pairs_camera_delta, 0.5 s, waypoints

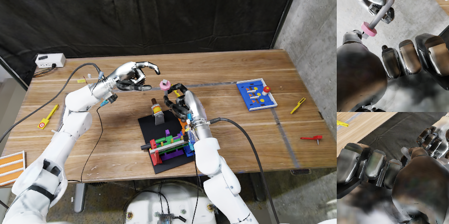R -8 -62 756, -84 -29 46, -50 75 -44, 9, tips -14 -156 235, -15 -173 236, 3 -143 142, 23 -147 143, 40 -148 124. L -51 -105 718, 90 38 -22, 44 -81 38, 51, tips -48 137 234, -48 198 234, -19 151 138, 1 153 133, 18 163 120. Camera 875, 0 -55 -83

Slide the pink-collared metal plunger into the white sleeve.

R: position x=+1 y=-2 z=-1 rotation rx=+0.1 ry=+0.0 rz=+0.2 grip=-9 thumb thumb_x=+0 thumb_y=+0 thumb_z=+0 index index_x=+0 index_y=+0 index_z=+0 middle middle_x=+0 middle_y=+0 middle_z=+0 ring ring_x=+0 ring_y=+0 ring_z=+0 | L: position x=+38 y=+18 z=-9 rotation rx=-0.5 ry=-0.9 rz=-2.1 grip=+2 thumb thumb_x=+0 thumb_y=+0 thumb_z=+0 index index_x=+0 index_y=-1 index_z=+0 middle middle_x=+0 middle_y=+0 middle_z=+0
